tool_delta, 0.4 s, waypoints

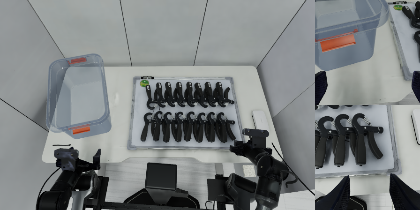R 331 756 232, 3 81 59, 100 1 -6, 47. L -285 731 194, 6 59 80, 100 1 -7, 100. Camera 961, -1 88 47, 100 1 0

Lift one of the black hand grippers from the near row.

R511508557530488517499
